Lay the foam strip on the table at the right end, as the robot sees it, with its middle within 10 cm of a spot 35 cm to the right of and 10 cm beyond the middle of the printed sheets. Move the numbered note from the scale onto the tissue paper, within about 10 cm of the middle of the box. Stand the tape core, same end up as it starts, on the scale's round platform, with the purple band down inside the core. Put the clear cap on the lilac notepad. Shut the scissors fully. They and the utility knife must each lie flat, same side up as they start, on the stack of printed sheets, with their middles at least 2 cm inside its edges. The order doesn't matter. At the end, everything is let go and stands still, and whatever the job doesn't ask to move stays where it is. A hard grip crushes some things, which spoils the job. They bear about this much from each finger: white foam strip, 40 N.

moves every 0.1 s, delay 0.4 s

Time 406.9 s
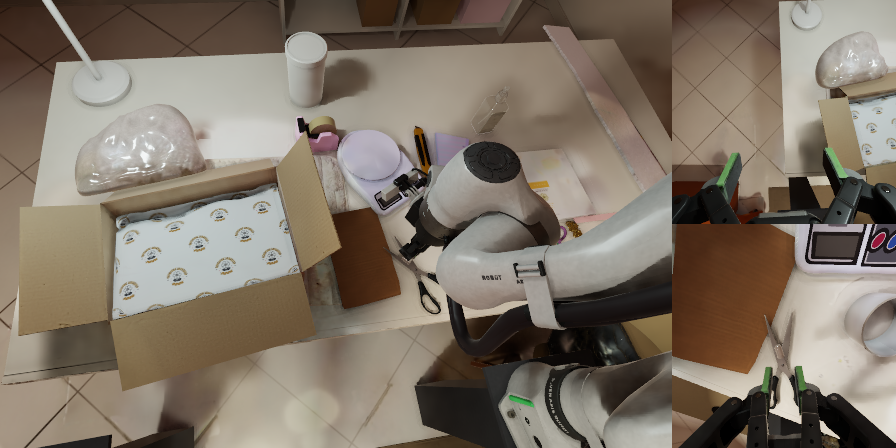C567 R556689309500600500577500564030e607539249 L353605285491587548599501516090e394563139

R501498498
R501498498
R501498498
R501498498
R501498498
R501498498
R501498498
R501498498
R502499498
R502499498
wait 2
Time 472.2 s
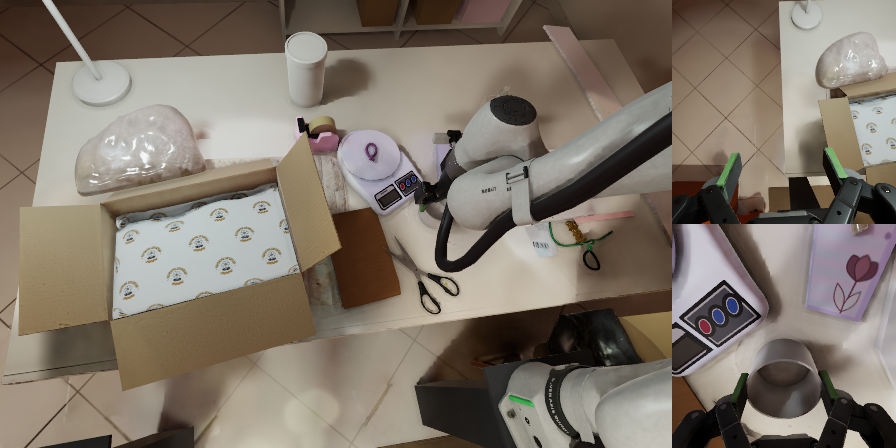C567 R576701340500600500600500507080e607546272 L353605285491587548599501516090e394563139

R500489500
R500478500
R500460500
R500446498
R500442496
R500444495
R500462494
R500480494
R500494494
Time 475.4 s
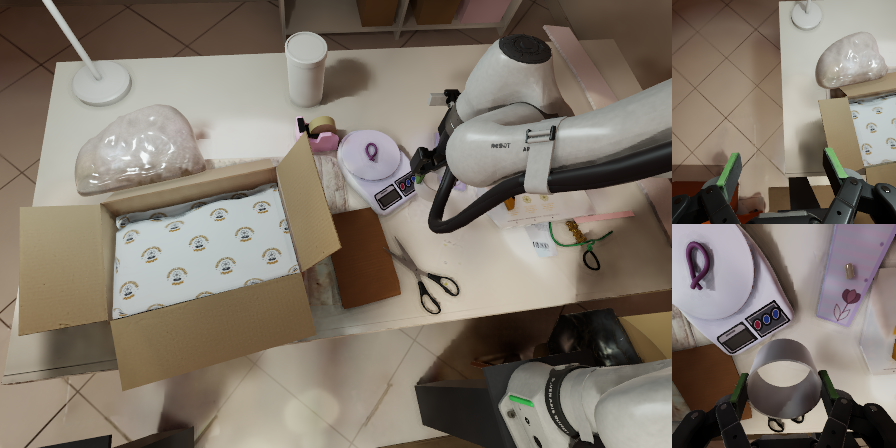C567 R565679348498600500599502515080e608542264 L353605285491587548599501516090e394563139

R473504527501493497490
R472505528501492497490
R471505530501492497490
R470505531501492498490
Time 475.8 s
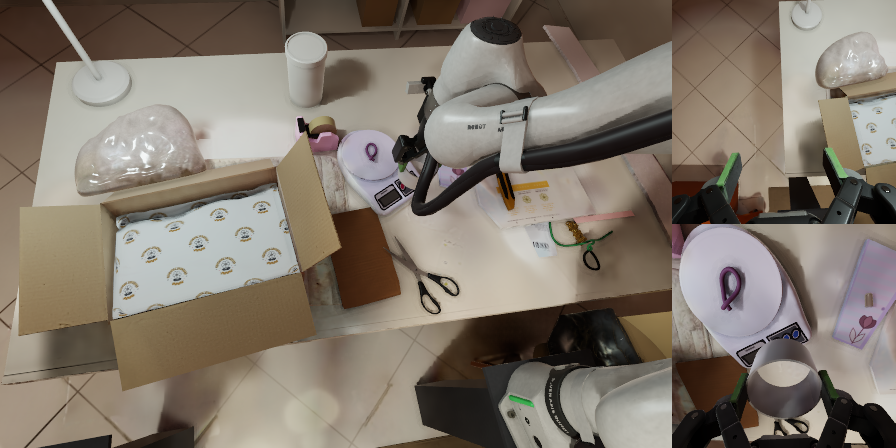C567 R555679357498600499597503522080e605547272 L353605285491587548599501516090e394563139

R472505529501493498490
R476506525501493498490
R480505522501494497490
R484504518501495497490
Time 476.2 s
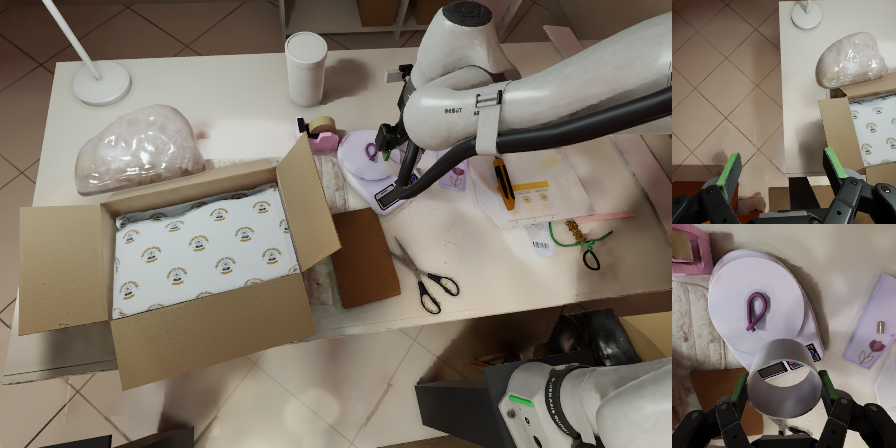C567 R548679363498600499596502528080e602550278 L353605285491587548599501516090e394563139

R486504516502496497490
R489503513502496497490
R490503512502496497490
R491503511502496497490
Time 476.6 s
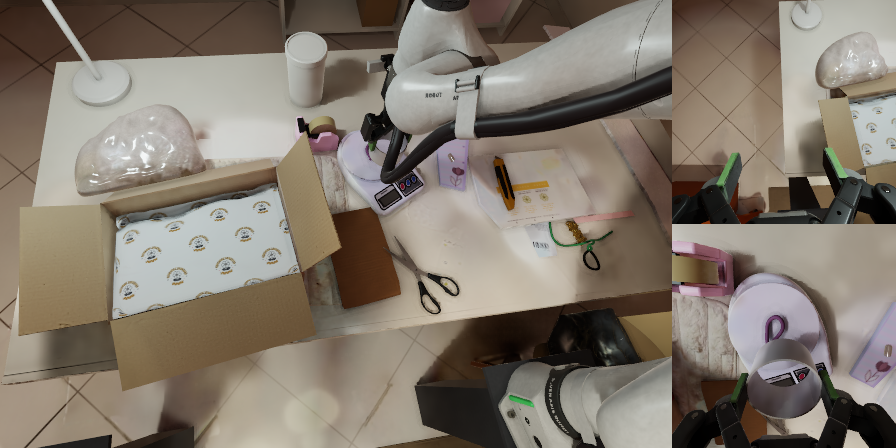C567 R542680369497600498595503532080e599555283 L353605285491587548599501516090e394563139

R491503510502497497490
R492503510502497497490
R494503507502497497490
R496503506502498497490
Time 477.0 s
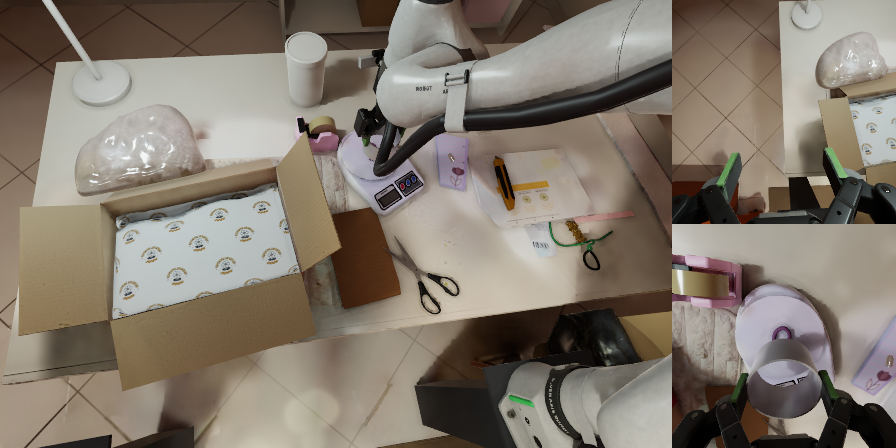C567 R538680372498600498594503535080e598557286 L353605285491587548599501516090e394563139

R498502504502498497490
R499502503502498497490
R499502503502498497490
R499502503502498497490
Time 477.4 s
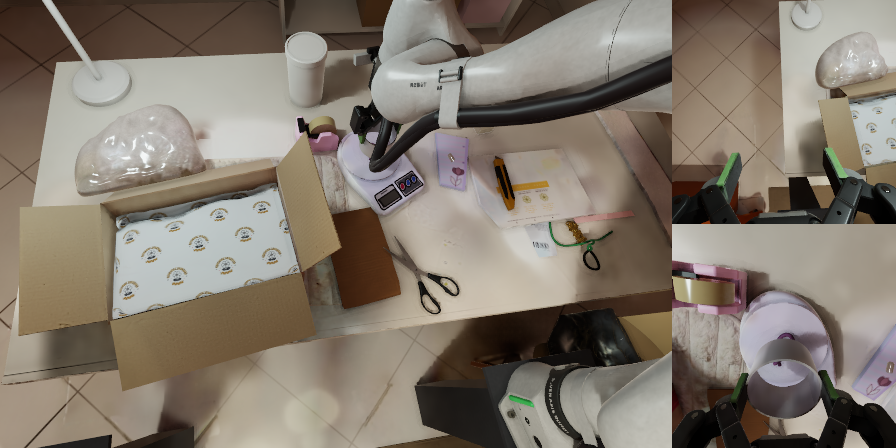C567 R537680374498600498593503536080e597558287 L353605285491587548599501516090e394563139

R499502502
R500501501
R501501501
R502500501
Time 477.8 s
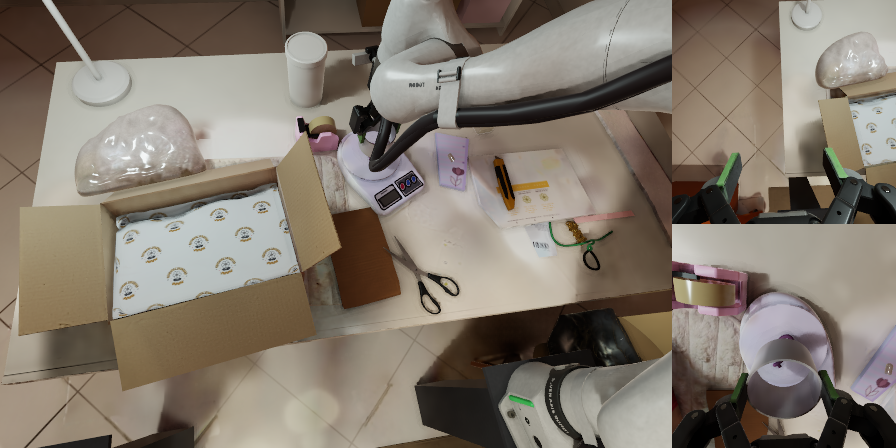C567 R537680374499600499593502538080e597559287 L353605285491587548599501516090e394563139

hold
hold
hold
hold
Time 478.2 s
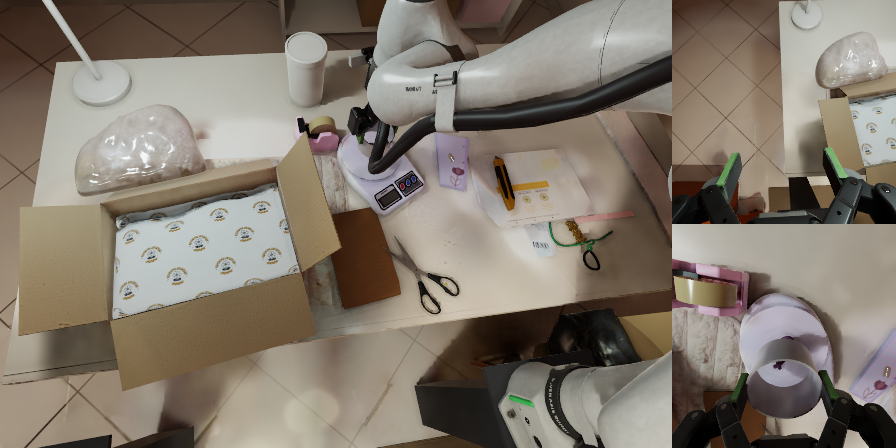C567 R536681374500600500592500539080e596559288 L353605285491587548599501516090e394563139

hold
R500508500
R500515500
R500519500
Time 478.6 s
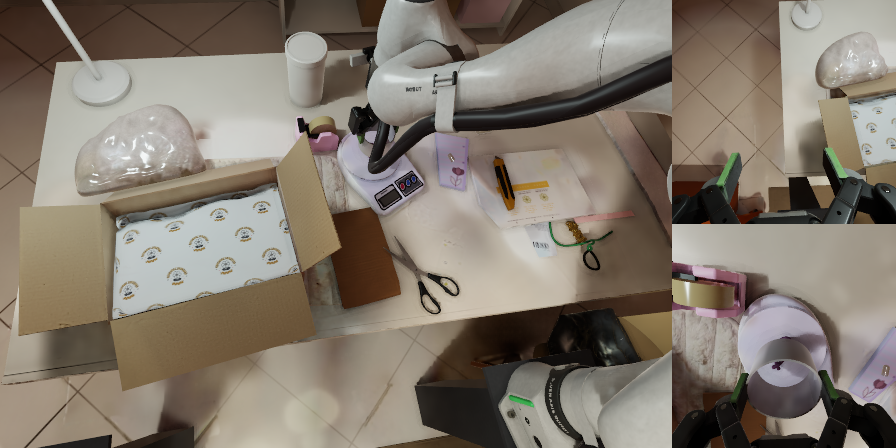C567 R537681374500600500593500538080e596559288 L353605285491587548599501516090e394563139

R499520501
R497518503
R496515504
R496513505
R496509505502500502490
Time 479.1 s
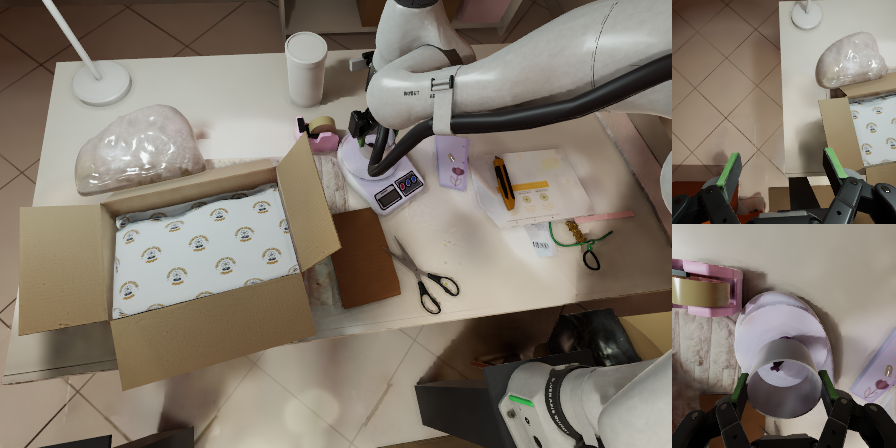C567 R538685373502600498593499538080e596560289 L353605285491587548599501516090e394563139

R496509505502500502490
R496509505502500502490
R496510505502500502490
R496508505502500502490
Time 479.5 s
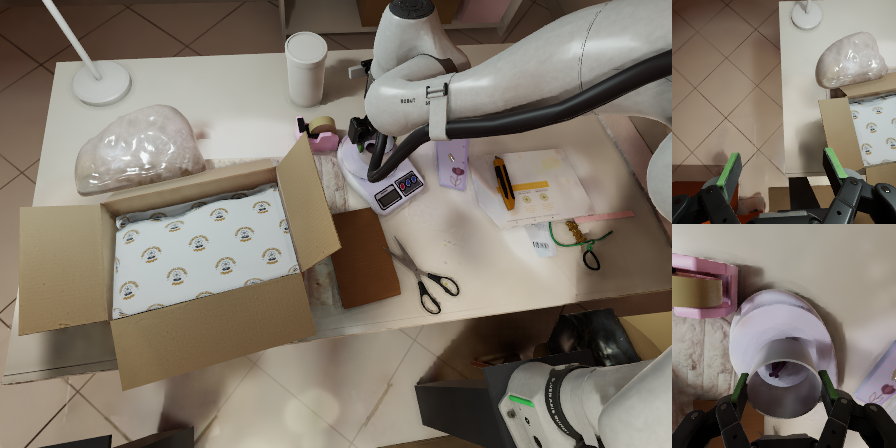C567 R538689373502600498593499538080e595562290 L353605285491587548599501516090e394563139

R496506505502500502490
R496504505503500502490
R496503505503500502490
R496503505502500502490
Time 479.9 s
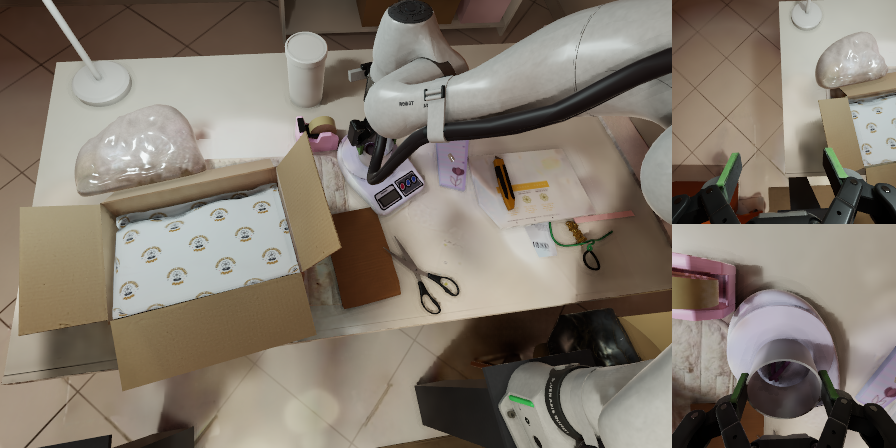C567 R538691373502600498593499538080e595563291 L353605285491587548599501516090e394563139

R497503503
R498502501
R499502501
R500502500
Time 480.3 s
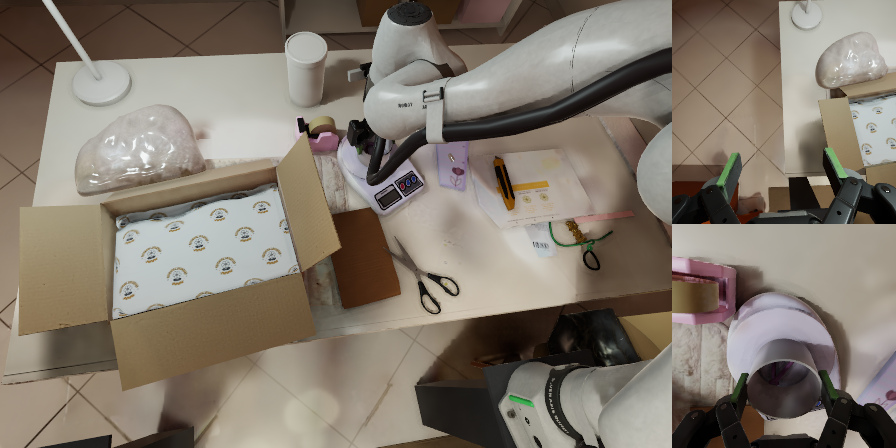C567 R537691374501600499593499537080e594563291 L353605285491587548599501516090e394563139

R500502499
R500502499
R500502499500500501514
R500502499500500501511
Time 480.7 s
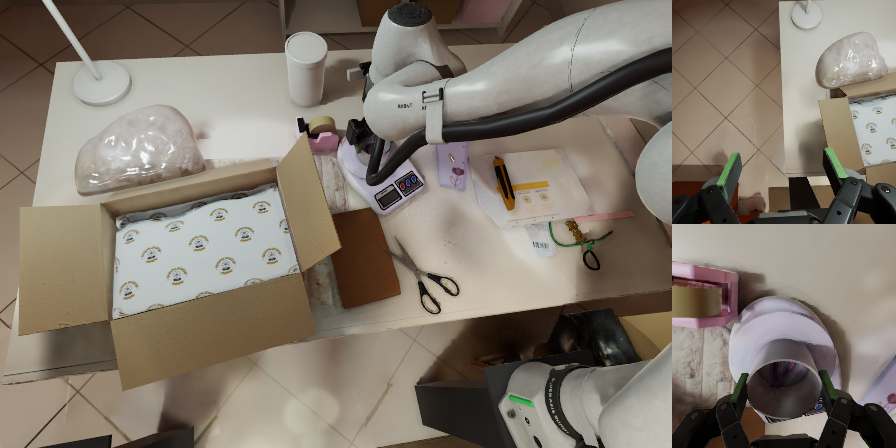C567 R537691374501600500593500537080e594563291 L353605285491587548599501516090e394563139

R500502499500500501511
R501501498500500500505
R502497499
R502494499
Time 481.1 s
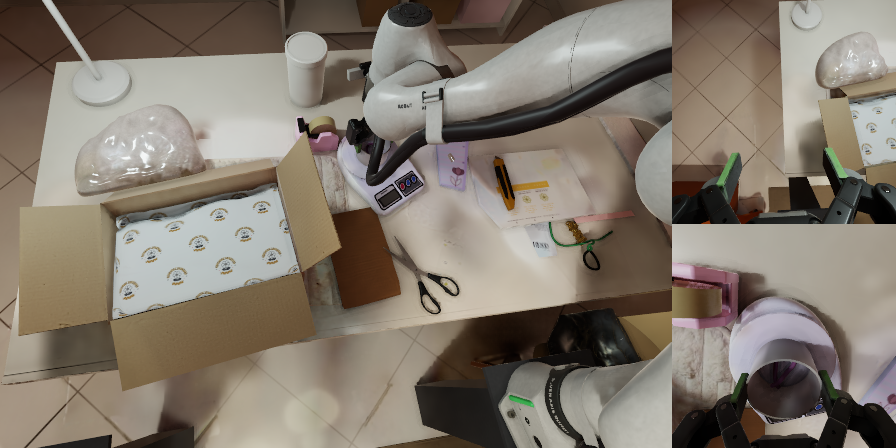C567 R536692375500600500593500537088e594564292 L353605285491587548599501516090e394563139

R501494500
R502494499
R502494499
R502495499
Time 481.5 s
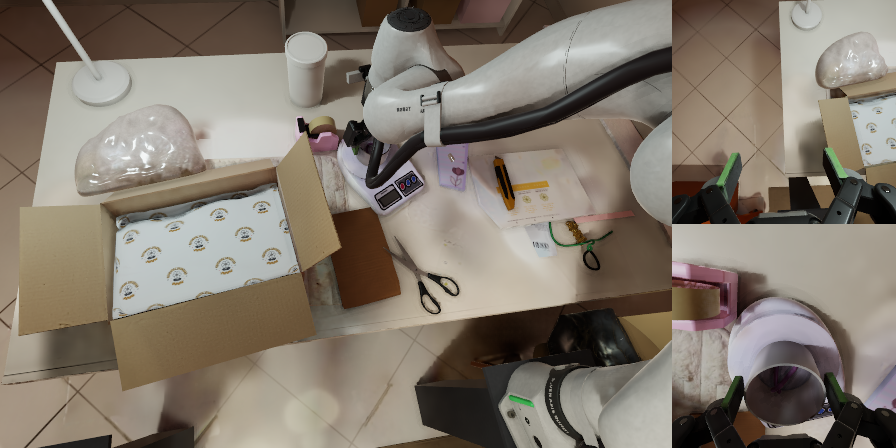C567 R536693374500600500593500537090e594564292 L353605285491587548599501516090e394563139

R502497498
R502483497
R502469497
R505453484499498500500
R509443470498496500500
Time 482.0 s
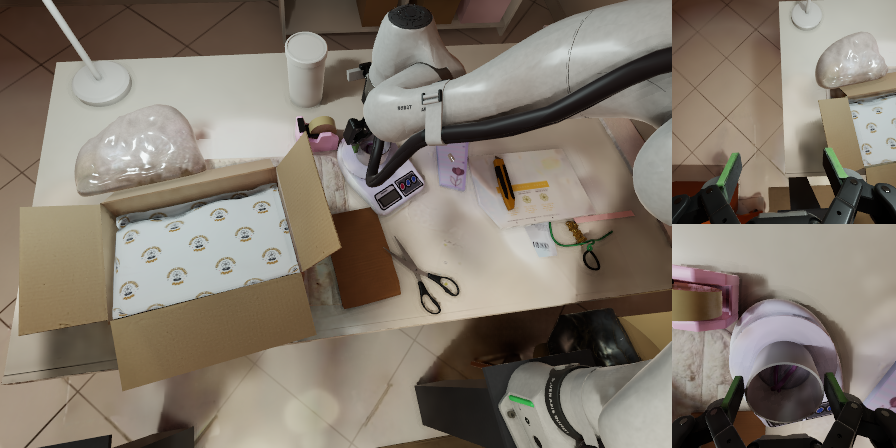C567 R536691375500600501593500537090e595563291 L353605285491587548599501516090e394563139

R512452456497495500460
R515464447497493500460
R517476444497493500460
R514487456497494500464
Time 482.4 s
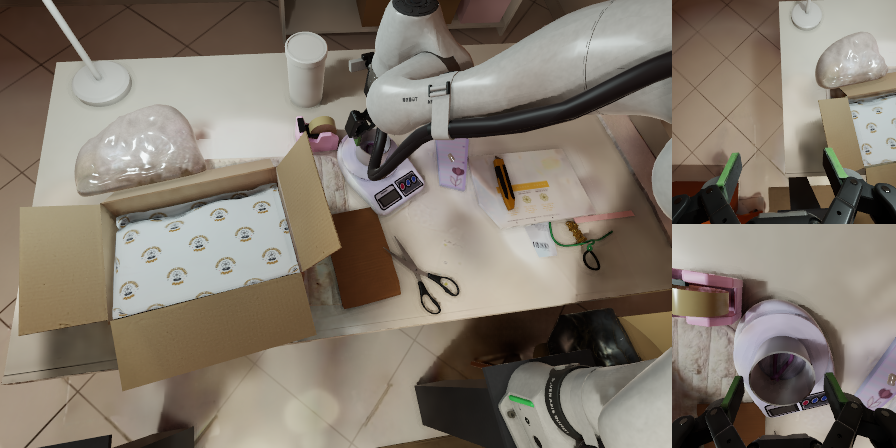C567 R537681374500600502593499538090e597558286 L353605285491587548599501516090e394563139

R513496457498494501474
R512503457498494501484
R512507453499493502494
R508506464499494502500
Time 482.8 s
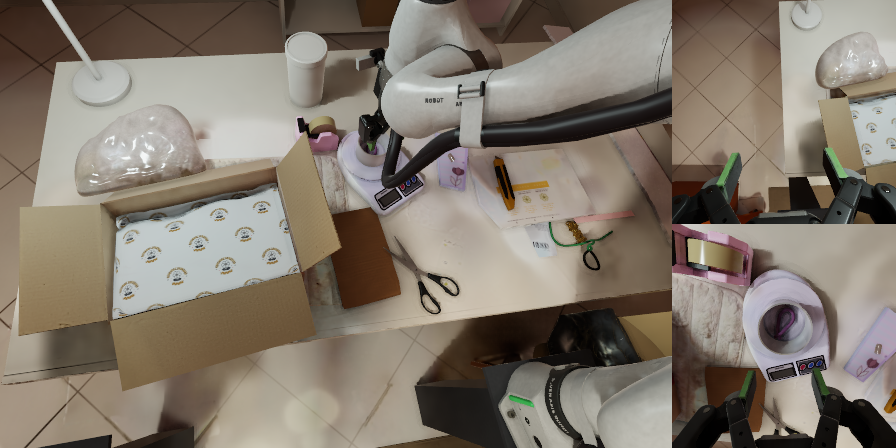C567 R541672361501600501591498542057e601549276 L353605285491587548599501516090e394563139

R508507464500493503500
R508509463500492503500
R510512459500491503500
R507509468500493502500
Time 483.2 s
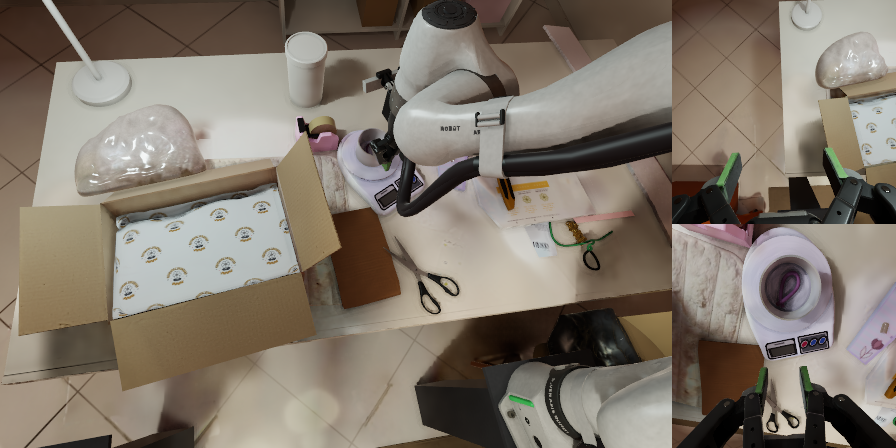C567 R545674348502600500588498547041e603545267 L353605285491587548599501516090e394563139

R507509467500493502500
R507511466500493503500
R508514462500492503500
R506511470501494502500
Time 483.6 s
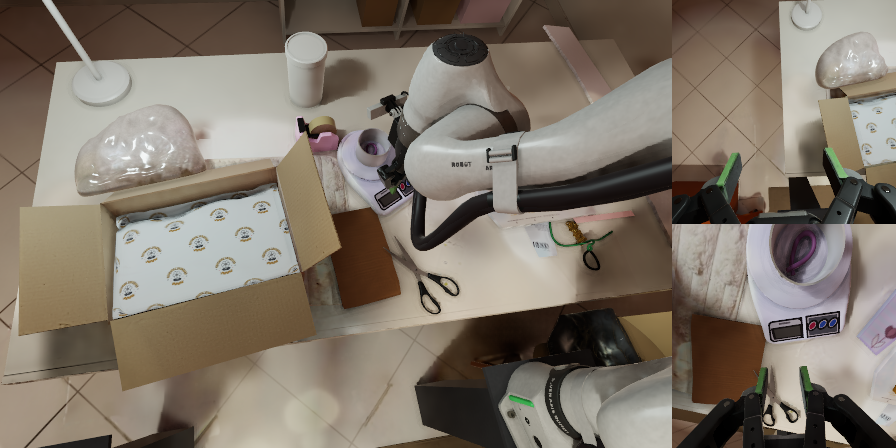C567 R549678337502600499585498553041e605542262 L353605285491587548599501516090e394563139

R506512469501494502500
R505512469501493502500
R504513468501493502500
R503511470501494502500
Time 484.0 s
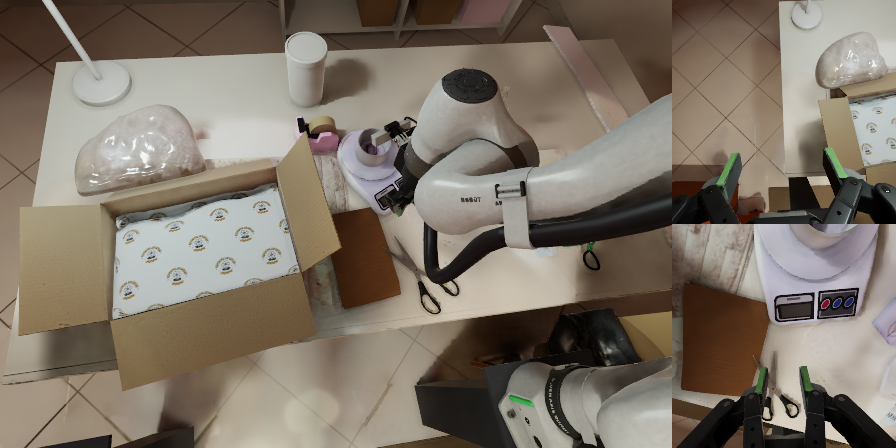C567 R552682328502600499582499557041e605541258 L353605285491587548599501516090e394563139

R501509474501494503500
R499506480500495503500
R498504484500495502500
R497503488501496502500
